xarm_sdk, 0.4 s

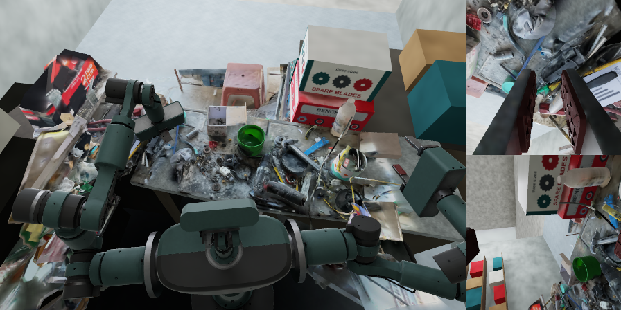R 179 -490 387, 94 -1 -35, -35 -1 -94, 86. L 403 177 262, 28 11 -95, -42 91 -1, 14. Camera -129 -20 983, 51 -3 -86, -9 -100 -2
right.set_servo_cartesian([178.6, -489.8, 387.3, -110.5, -0.5, -90.5])
right.set_gripper_position(850)
left.set_servo_cartesian([402.7, 176.9, 262.4, -179.2, 17.4, -155.1])
left.set_gripper_position(143)

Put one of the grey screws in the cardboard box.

right.set_servo_cartesian([178.8, -489.9, 387.1, -110.6, -0.5, -90.5])
left.set_servo_cartesian([441.3, 90.1, 185.3, -179.4, 4.1, -140.8])
left.set_gripper_position(129)
